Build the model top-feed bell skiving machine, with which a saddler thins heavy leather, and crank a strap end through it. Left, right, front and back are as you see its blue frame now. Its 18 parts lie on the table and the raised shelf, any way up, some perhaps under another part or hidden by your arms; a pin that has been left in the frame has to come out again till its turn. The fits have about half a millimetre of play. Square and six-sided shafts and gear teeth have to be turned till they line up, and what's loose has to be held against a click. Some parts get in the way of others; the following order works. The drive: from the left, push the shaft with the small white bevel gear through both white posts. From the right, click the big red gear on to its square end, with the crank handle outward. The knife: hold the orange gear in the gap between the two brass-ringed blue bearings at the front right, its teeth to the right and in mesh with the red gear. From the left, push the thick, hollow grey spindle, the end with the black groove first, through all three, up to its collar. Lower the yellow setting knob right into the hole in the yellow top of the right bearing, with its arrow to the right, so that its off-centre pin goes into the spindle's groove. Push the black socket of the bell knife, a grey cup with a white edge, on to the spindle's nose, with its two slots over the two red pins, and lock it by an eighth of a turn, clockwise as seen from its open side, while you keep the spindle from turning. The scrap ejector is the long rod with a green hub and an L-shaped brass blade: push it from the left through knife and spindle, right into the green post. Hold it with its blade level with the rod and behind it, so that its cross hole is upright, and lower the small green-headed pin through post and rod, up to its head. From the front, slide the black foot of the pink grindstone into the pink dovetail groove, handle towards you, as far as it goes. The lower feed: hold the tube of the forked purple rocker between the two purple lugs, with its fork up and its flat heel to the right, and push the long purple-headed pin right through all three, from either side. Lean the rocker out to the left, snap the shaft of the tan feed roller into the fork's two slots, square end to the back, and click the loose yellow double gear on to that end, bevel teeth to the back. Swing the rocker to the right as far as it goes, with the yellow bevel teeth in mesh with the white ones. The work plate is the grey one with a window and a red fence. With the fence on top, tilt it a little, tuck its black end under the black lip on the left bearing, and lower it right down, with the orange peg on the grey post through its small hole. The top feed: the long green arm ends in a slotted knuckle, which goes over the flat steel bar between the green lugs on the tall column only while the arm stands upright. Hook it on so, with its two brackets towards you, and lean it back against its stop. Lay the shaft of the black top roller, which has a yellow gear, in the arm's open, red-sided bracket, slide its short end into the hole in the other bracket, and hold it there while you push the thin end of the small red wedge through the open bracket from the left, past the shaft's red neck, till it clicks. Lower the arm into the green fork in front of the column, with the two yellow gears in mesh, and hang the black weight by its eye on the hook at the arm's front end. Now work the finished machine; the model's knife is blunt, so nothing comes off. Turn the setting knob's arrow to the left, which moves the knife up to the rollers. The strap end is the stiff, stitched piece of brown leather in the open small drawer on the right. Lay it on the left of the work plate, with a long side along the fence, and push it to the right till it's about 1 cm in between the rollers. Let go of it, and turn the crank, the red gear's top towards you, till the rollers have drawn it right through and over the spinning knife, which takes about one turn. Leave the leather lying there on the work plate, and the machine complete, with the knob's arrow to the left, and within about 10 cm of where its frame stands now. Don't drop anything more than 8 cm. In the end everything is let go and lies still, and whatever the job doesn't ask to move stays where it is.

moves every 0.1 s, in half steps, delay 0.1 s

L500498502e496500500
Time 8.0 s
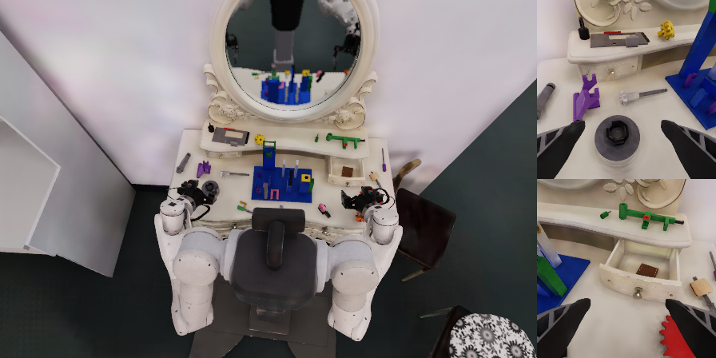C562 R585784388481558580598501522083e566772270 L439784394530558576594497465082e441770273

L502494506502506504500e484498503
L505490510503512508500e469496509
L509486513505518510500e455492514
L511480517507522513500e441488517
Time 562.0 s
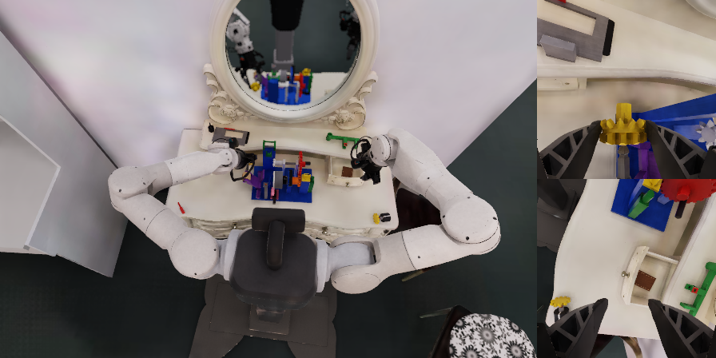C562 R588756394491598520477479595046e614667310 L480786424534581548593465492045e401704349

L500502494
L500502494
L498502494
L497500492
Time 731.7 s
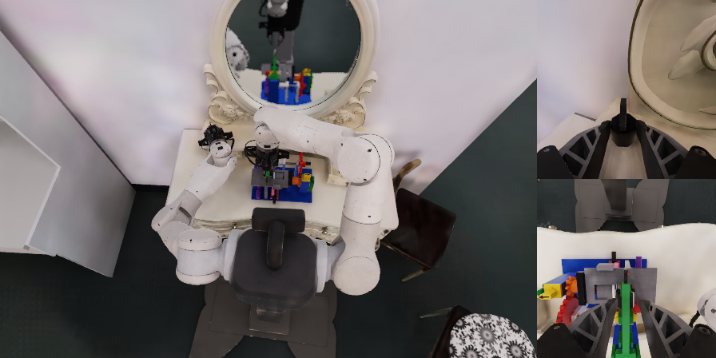C562 R501749395499600500400499506026e557655346 L437786466470539587595499533026e420756342

L498500500500500500475
L498500500500500500475
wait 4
R500502500500502500500e500500500
R500506504500510502500e498500500
R503512508500522502500e498500500
R507518511502534502500e496502502
R511522515502542502500e494502502
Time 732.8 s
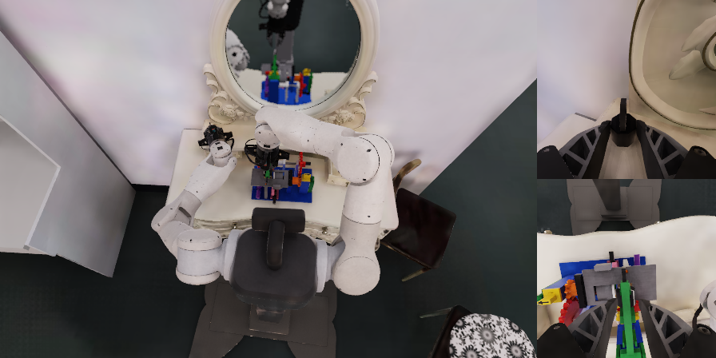C562 R501750396497600501402497521026e556655347 L436786466470539587595499533026e420756342

R517528517502550502500e492502503
R528530522502556498500e490502503
R538532521502562496500e490504503
R546532522503566494500e492504503
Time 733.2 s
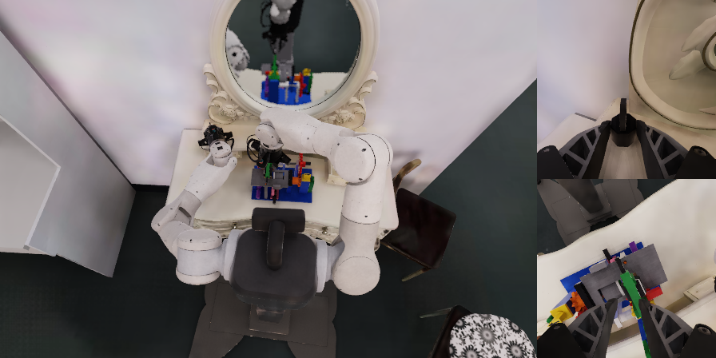C562 R506755400498600504419496558026e555655347 L436786466470539587595499533026e420756342

R556532519505566492500e492502503
R563530515505566488500e490502503
R571526508503566486500e490504503
R572522502503564484500e490504503
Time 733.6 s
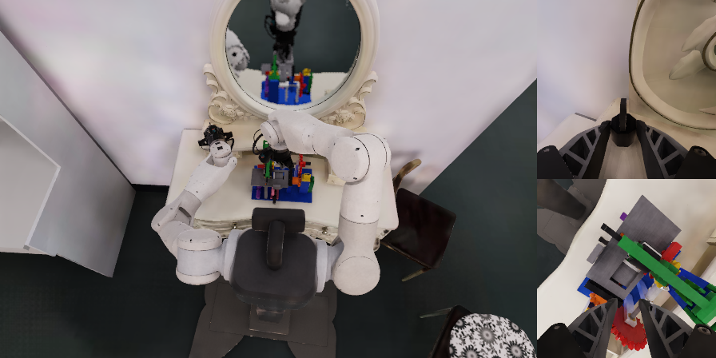C562 R518761404507600506455498589026e554655347 L436786466470539587595499533026e420756342

R572520496503560482500e490504503
R567518490501552482500e490504503
R561514487501544484500e492504503
R551510486501536486500e494502502
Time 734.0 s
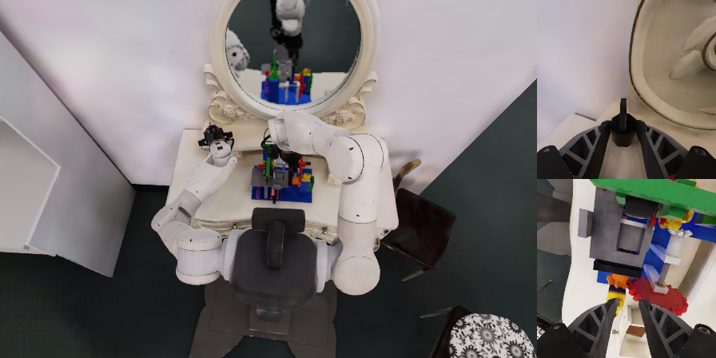C562 R531763402520598502493500600026e552656348 L436786466470539587595499533026e420756342

R537506487499526488500e494502502
R523502492499516492500e496502502
R510502497500506496500e498502500
R504502498
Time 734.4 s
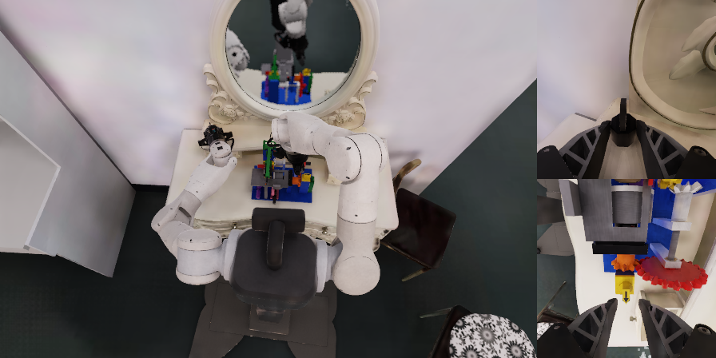C562 R536764400525597499506500600026e552656348 L436786466470539587595499533026e420756342

R502504498
R502502500
R502502500
hold
R502504498
R502504498
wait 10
L500474500
L500446500
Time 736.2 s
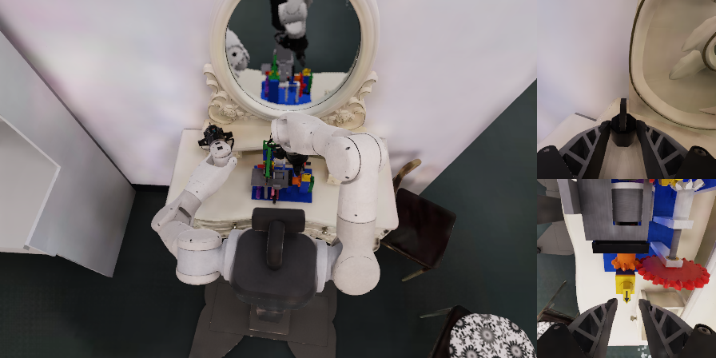C562 R536764400526597499506500600026e552656348 L436786466470539587594499533026e419755341

L508424497502504500490
L515422491502510500490
L528420474502520500490
L539412459502526500490
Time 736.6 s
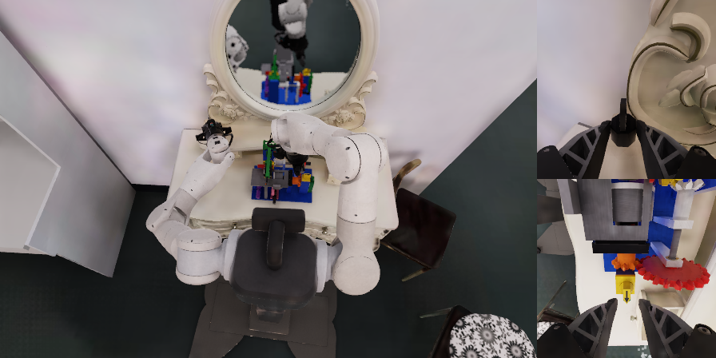C562 R536764400526597499506500600026e552656348 L438773464474539588596500528026e415752341

L546414452502530500490
L548414452502532500490
L544414450502532500490
L546414450502532500490
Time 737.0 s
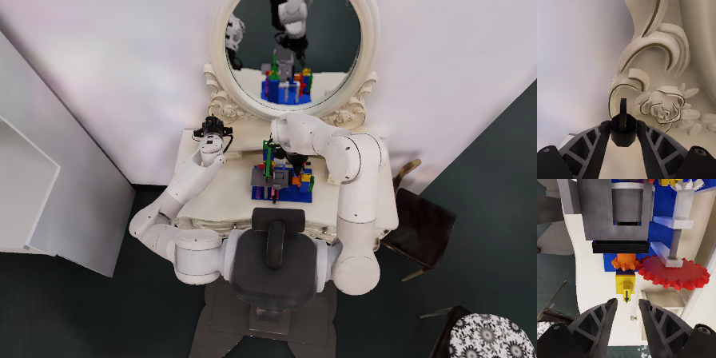C562 R536764400526597499506500600026e552656348 L445756455493540592600499508026e405746335

L546416450502532500490
L544416450502532500490
L526446472502518500490
L509478491
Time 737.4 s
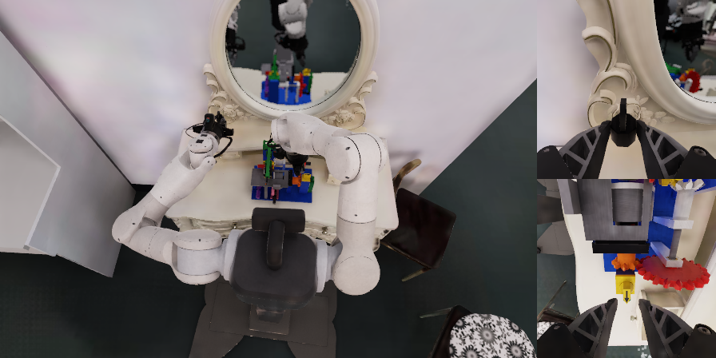C562 R536764400526597499506500600026e552656348 L454740445513539591599499486026e397738330

L504500498
hold
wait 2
L506500500e500500500
L518498501502506500490e498496502
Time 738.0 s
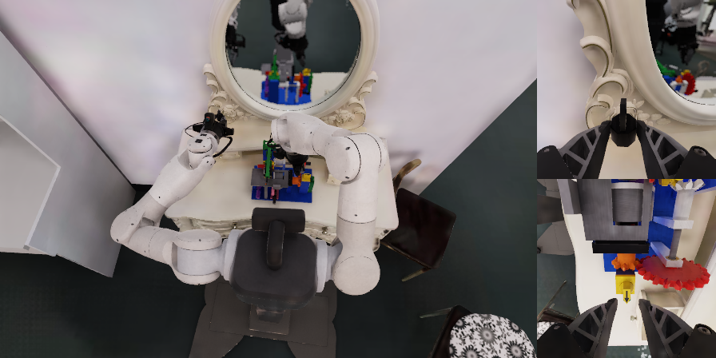C562 R536764400526597499506500600026e552656348 L454740445514539591599499486026e397737330

L534494503504512498490e496490504
L547494504506518498490e497484508
L558494503506522498490e495480510
L566496499506526500490e495474512
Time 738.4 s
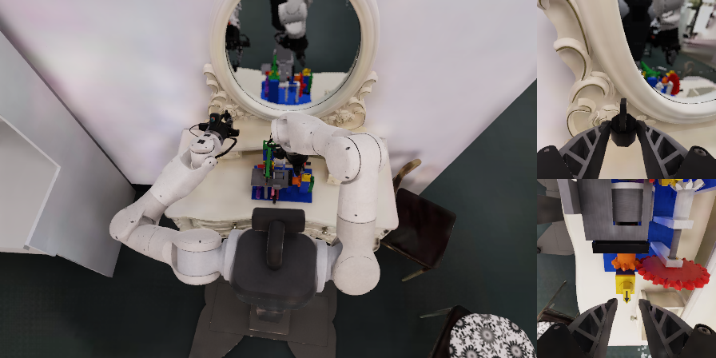C562 R536764400526597499506500600026e552656348 L464740445526536590596497473026e396734332

L574496494508532499490e493470511
L575498488508534499490e493468509
L575502482508536499490e493464509
L572506472506540500490e491462507
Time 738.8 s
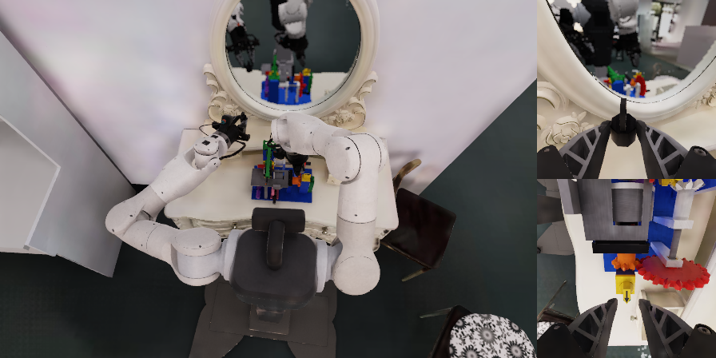C562 R536764400526597499506500600026e552656348 L481739442548531582586498450026e395728334

L563512465506540501490e490460503
L553514458506540501490e490460501
L544522448504542504490e490462497
L531526443504542504490e490462495
